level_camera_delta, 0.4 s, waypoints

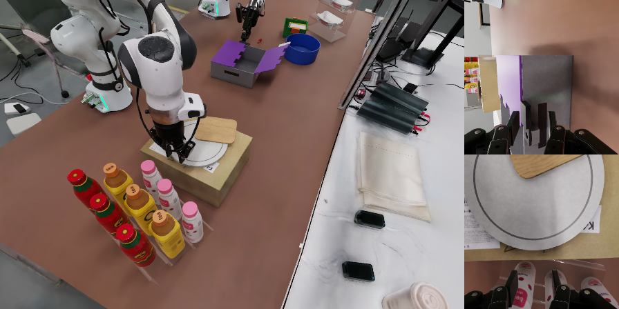R -137 627 448, 0 100 0, 88 0 -47, 45. L 108 745 1362, -31 47 -83, 17 88 44, 35. Camera 841, 5 80 59, 100 -6 0

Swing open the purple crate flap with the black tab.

R499540499501499500500 L495499485500500500501
